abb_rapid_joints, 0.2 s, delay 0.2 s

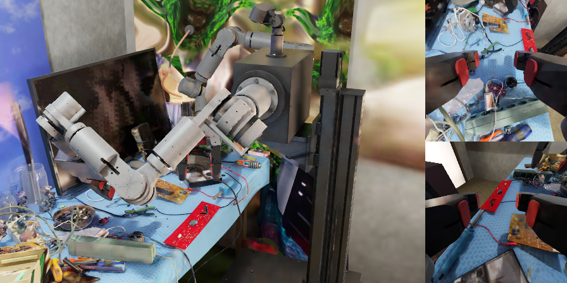R joints 5 91 93 63 -124 -74 31, 266 19 108, -33 82 -47, 93 37 0, 106. L joints -128 -55 100 -89 -86 110 61, 407 312 127, -7 -67 -74, -100 8 2, 106. Camera -420 1593 866, 35 -87 -34, -93 -37 0
T_ROB_R: MoveAbsJ [5.4,90.8,93.2,63.5,-124.0,-74.4,31.2], vmax, fine, tool0;
T_ROB_R: g_MoveTo 106.0;
T_ROB_L: MoveAbsJ [-127.7,-55.0,100.1,-89.3,-85.8,110.0,60.9], vmax, fine, tool0;
T_ROB_L: g_MoveTo 105.7;

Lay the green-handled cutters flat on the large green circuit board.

T_ROB_R: g_MoveTo 105.9;
T_ROB_L: MoveAbsJ [-131.9,-54.4,102.3,-89.9,-84.4,111.0,56.9], vmax, fine, tool0;
T_ROB_L: g_MoveTo 105.8;
